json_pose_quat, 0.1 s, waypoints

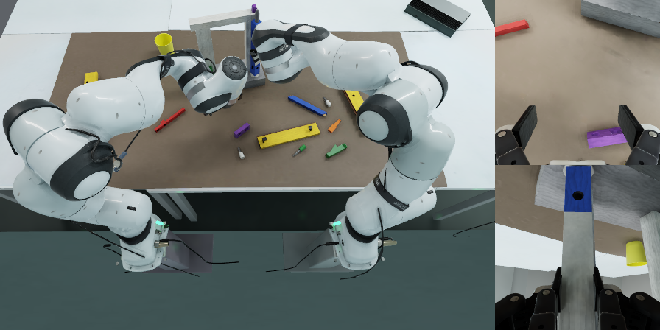R 631 -36 184, 62 48 -62, -61 79 0, 29. L 405 102 119, 28 20 -94, 50 -86 -4, 88. Camera -226 3 1034, 40 0 -92, -1 -100 0
{"right": {"position": [0.631, -0.036, 0.184], "rotation": [0.414, -0.290, 0.851, 0.141], "gripper": 0.029}, "left": {"position": [0.405, 0.102, 0.119], "rotation": [0.062, -0.952, -0.254, -0.161], "gripper": 0.088}}

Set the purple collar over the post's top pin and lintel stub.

{"right": {"position": [0.630, -0.036, 0.181], "rotation": [0.411, -0.294, 0.852, 0.139], "gripper": 0.000}, "left": {"position": [0.401, 0.083, 0.106], "rotation": [0.059, -0.957, -0.238, -0.153]}}
